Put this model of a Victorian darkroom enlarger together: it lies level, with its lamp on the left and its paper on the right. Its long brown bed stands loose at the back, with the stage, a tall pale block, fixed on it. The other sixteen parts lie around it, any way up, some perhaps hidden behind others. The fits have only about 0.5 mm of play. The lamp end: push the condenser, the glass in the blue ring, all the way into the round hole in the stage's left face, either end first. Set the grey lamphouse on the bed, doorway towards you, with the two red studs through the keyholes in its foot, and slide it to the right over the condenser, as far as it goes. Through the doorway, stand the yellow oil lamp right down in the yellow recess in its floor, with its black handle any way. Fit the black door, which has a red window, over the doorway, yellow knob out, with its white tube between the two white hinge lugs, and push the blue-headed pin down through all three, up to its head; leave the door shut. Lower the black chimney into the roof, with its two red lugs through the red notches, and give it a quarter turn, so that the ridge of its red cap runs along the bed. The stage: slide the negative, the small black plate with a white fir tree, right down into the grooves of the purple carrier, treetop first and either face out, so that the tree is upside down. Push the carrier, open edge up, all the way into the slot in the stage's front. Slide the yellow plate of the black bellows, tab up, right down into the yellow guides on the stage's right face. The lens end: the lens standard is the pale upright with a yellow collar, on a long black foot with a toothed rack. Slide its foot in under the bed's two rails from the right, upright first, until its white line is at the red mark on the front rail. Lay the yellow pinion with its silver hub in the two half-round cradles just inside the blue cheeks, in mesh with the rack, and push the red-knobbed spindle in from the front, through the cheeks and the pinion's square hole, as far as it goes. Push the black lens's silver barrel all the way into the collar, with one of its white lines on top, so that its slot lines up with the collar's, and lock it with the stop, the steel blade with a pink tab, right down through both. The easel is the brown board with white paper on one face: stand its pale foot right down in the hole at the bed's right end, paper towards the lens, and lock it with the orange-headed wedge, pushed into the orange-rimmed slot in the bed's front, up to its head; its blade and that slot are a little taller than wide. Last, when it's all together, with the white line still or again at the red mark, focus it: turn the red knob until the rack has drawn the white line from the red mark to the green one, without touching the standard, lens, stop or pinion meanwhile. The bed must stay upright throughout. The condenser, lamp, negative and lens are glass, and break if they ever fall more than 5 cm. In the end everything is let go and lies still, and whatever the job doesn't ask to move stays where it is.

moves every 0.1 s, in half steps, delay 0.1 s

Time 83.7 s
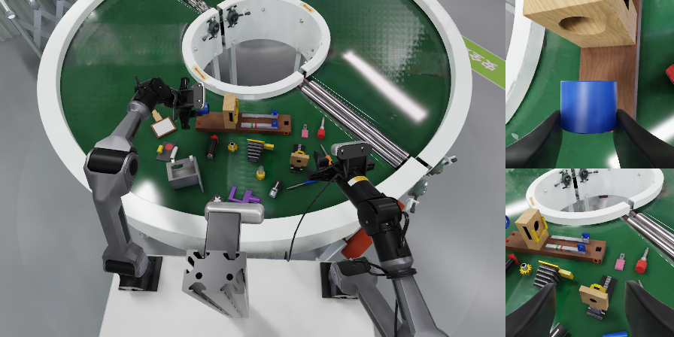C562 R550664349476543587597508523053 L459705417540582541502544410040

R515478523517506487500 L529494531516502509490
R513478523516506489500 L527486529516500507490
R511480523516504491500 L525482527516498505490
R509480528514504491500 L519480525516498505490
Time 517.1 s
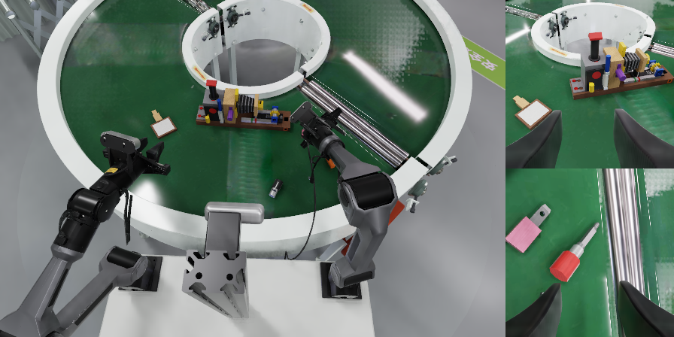C562 R562709401530573561568439540044 L440662355528538588596499470040

R492532504510532546500
R490534504510530546500
R490532504510530546500
R490532506510530546500
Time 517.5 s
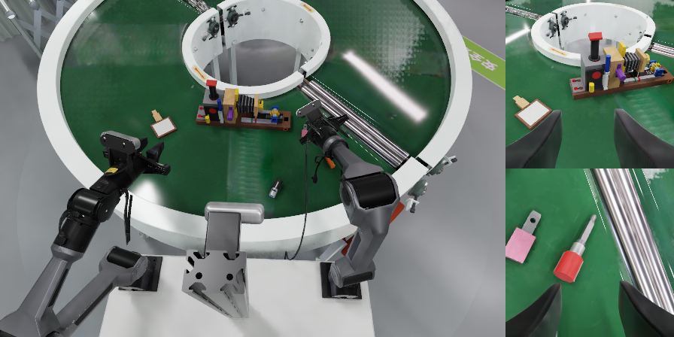C562 R564711401528575560584451523044 L440662355528538588596499470040

R490532508510532546500
R488534509512532545500
R486536511512532545500
R486538511512532545500
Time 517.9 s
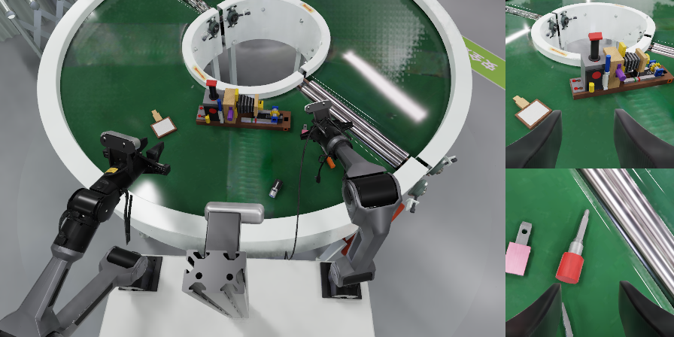C562 R566712400525577559594467503044 L440662355528538588596499470040

R487540513510532546500
R485542515508528542500
R483544517508524538500
R481540515505516530500
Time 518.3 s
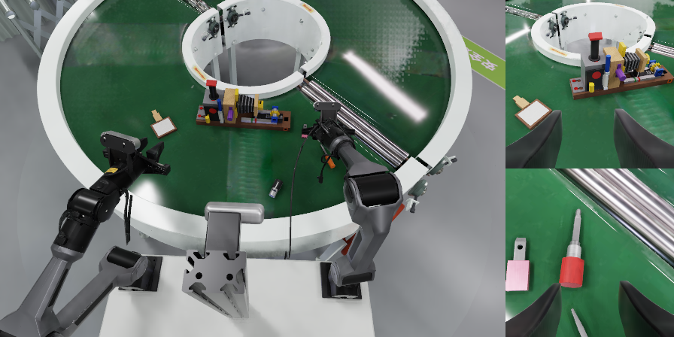C562 R567714401523578559597484484044 L440662355528538588596499470040

R481538517505510524500
R481540519505506520500
R481538521505504518500
R481532519505502516500
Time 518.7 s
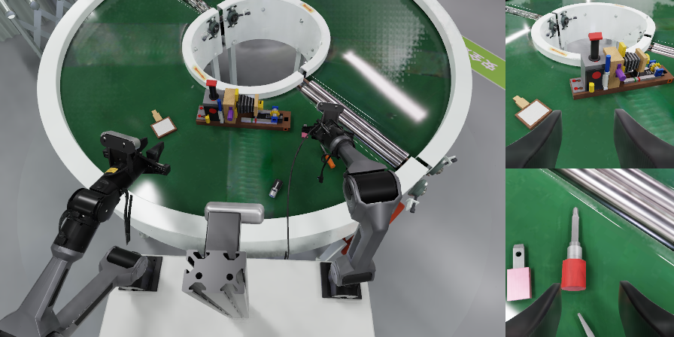C562 R567717402521578558597491476044 L440662355528538588596499470040

R481526517505500514500
R481522515505498512500
R481522515505498512500
R481522515504498510500
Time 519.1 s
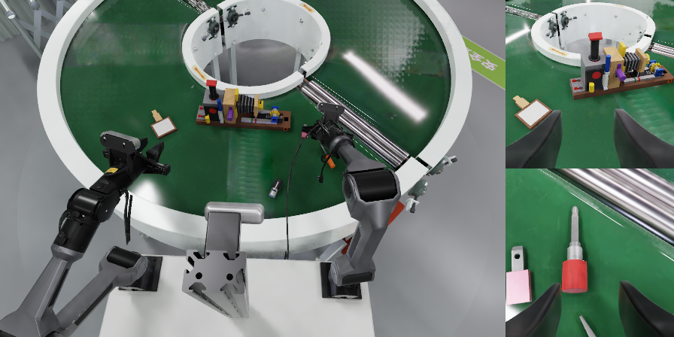C562 R567718402521579558596493475044 L440662355528538588596499470040

R481522513502498510500
R482518511502496508500
R486510507502496506500
R490502504
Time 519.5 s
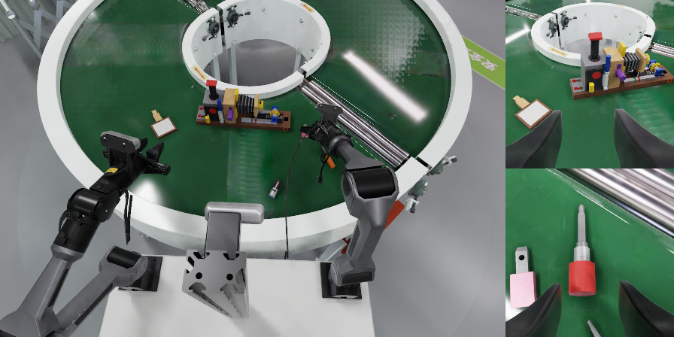C562 R565720404518579559597496475044 L440662355528538588596499470040

R496502500
hold
hold
hold
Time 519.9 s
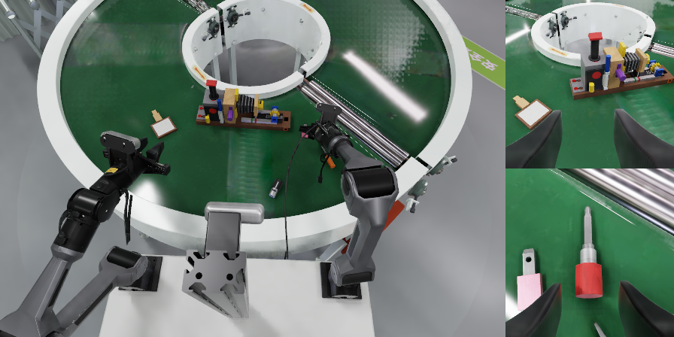C562 R565720404517578560597498475044 L440662355528538588596499470040

R502512508
R505522518
R505528528
R508526534504502502500
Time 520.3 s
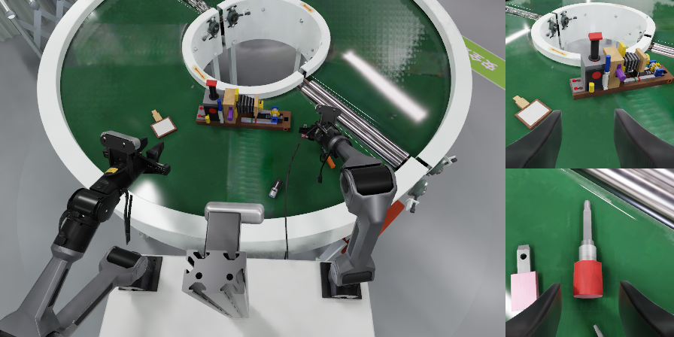C562 R565724405517579558597497476044 L440662355528538588596499470040

R505512528
R503506524
R503504524
R503498520
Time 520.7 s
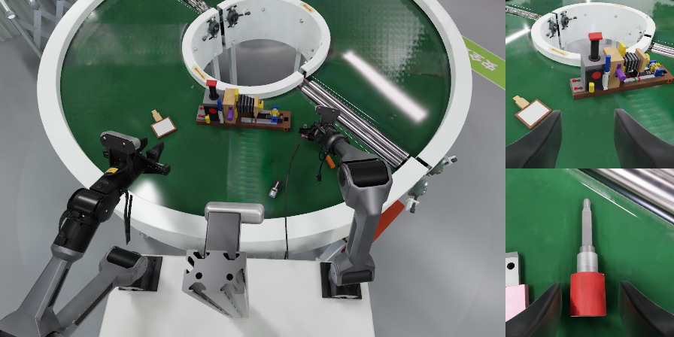C562 R566729408516579559597498476044 L440662355528538588596499470040

R503492514
R502486510
R500484508
R500486508
R500486508
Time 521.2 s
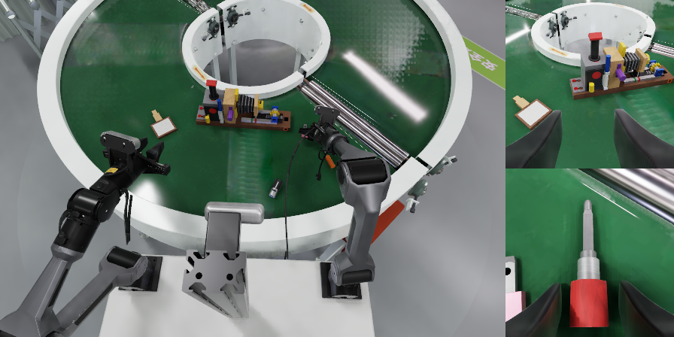C562 R566730409516579559597498476044 L440662355528538588596499470040

R500488506504500500460
R500490504502500500460
R500492502502500500471
R500494502500500500477
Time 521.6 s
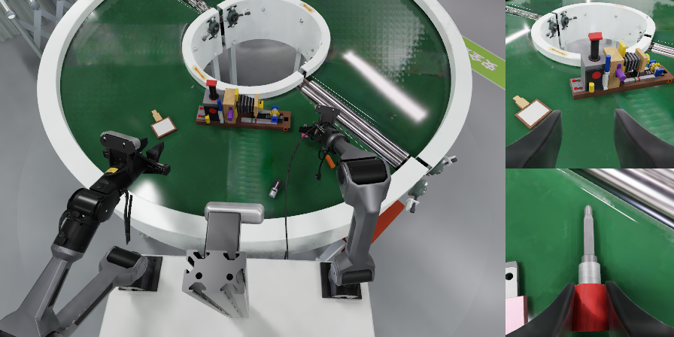C562 R566729410516579560597498475023 L440662355528538588596499470040

R500494502500500500477
R500494500500500500477
R502488498
R502478498
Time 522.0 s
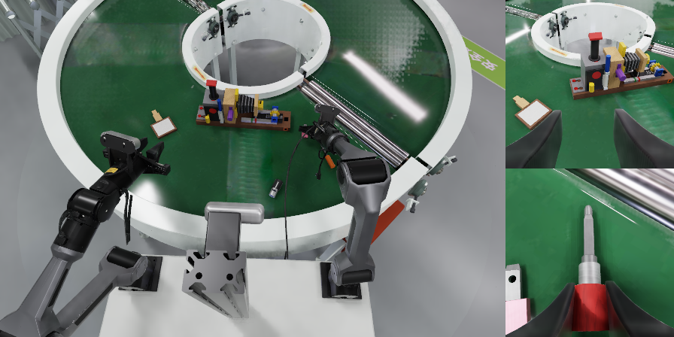C562 R566729410516579560597499475023 L440662355528538588596499470040

R502468498
R502462500
R502474500
R500488500
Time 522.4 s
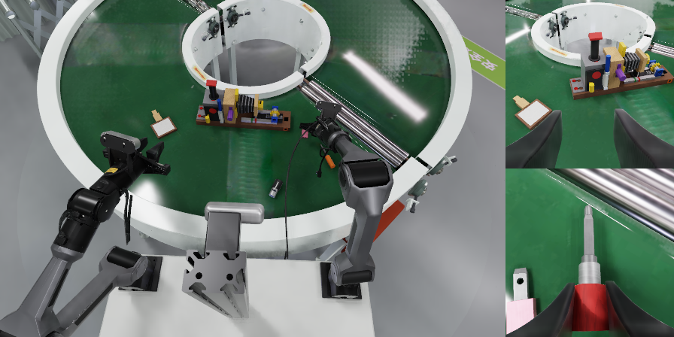C562 R566724410516579560597499475023 L440662355528538588596499470040

hold
hold
hold
hold
R498486492498500498490
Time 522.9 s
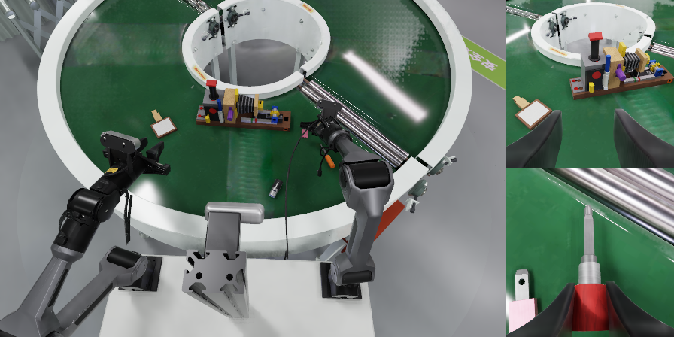C562 R566723410516579559597499475023 L440662355528538588596499470040

R495474482496502496490
R476472461489500488490
R459476444485498481490
R462488450487498485490
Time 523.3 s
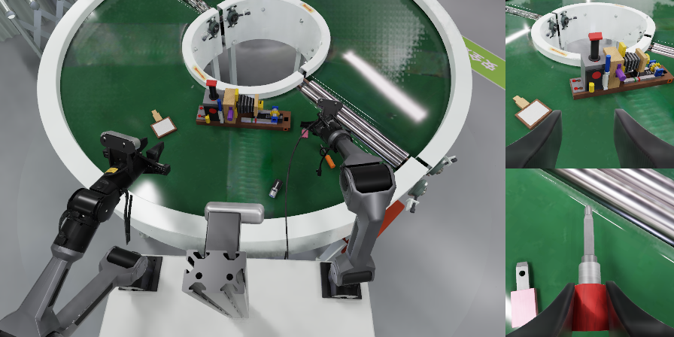C562 R565719406520580557596494474023 L440662355528538588596499470040

R456502450487496481490
R450510450487496475490
R443514447487496471490
R434510451492494468490
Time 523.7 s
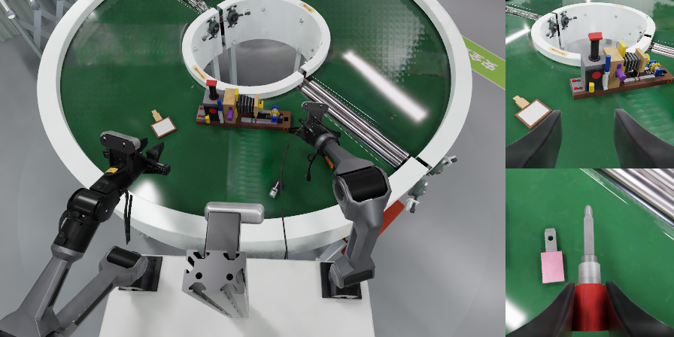C562 R555717399526581553596483478023 L440662355528538588596499470040

R434508457496494466490
R438510463498494466490
R439512471502494466490
R439512479508494466490
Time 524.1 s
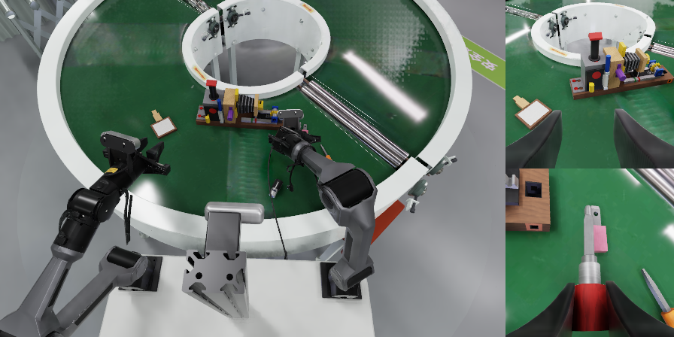C562 R540716393532577555595471485023 L440662355528538588596499470040

R445510487510494467490
R452510494513494471490
R462510500513494473490
R480508503511498477490
